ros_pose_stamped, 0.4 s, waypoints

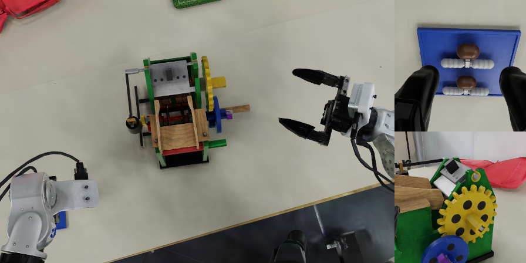R 317 -174 207, 55 83 10, 84 -55 -1, 81. L 280 272 59, 3 15 -99, -99 13 -1, 37. Camera 149 32 835, 24 -7 -97, -27 -96 0
right_pose: {position: {x: 0.3173, y: -0.1739, z: 0.2071}, orientation: {x: -0.591, y: -0.314, z: -0.652, w: 0.356}}
right_gripper: {position: 0.0808}
left_pose: {position: {x: 0.2796, y: 0.2718, z: 0.0591}, orientation: {x: -0.658, y: 0.750, z: 0.045, w: 0.061}}
left_gripper: {position: 0.0366}

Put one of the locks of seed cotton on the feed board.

right_pose: {position: {x: 0.3175, y: -0.1738, z: 0.2073}, orientation: {x: -0.590, y: -0.314, z: -0.653, w: 0.356}}
right_gripper: {position: 0.0817}
left_pose: {position: {x: 0.2832, y: 0.2813, z: 0.0160}, orientation: {x: -0.657, y: 0.750, z: 0.048, w: 0.058}}
left_gripper: {position: 0.0364}
